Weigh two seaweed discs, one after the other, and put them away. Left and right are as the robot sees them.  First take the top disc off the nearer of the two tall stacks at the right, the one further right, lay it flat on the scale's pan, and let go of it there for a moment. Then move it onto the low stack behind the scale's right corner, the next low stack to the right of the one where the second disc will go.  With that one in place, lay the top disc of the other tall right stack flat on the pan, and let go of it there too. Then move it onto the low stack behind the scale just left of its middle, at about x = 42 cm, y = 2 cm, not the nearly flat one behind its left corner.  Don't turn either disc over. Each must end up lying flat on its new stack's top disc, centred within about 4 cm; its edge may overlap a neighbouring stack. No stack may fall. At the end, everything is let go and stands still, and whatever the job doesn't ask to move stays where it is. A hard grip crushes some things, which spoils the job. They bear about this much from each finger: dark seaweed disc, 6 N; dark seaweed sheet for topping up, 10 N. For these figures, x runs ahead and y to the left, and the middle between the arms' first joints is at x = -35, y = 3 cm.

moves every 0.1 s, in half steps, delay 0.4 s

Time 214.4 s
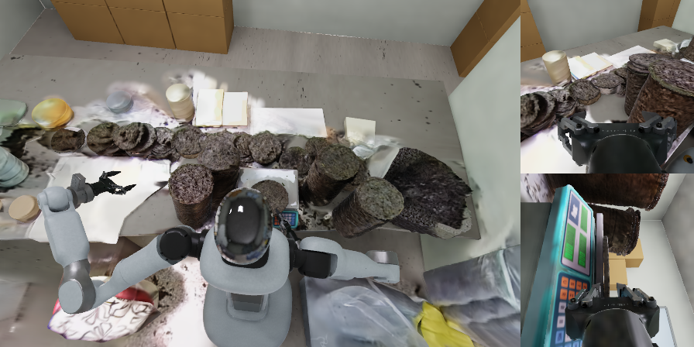C562 R527834375450498587500400498030e625769292 L361781391548560564581498441101e365747264

R493500499500496500500
R486500494500490500500
R482500493500488500500
R483502494499488499500
R480502494500486500500
R480500494500486500500e501498496
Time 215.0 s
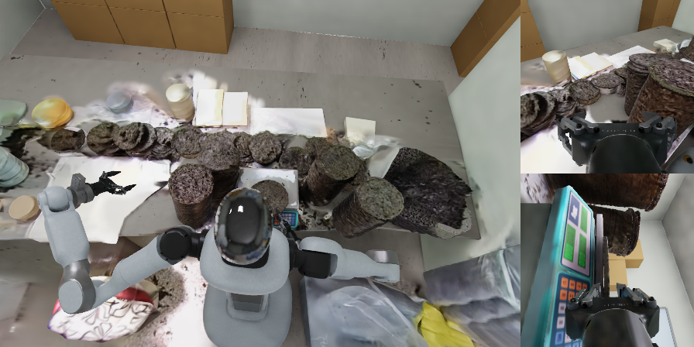C562 R526834374448498586500400497030e625769293 L361781391548560564581498441101e365747264

R482502496500488500500e500498494
R484500499500490500500
R492502500501494499480
R497500500501498499480
R499500499500498500485
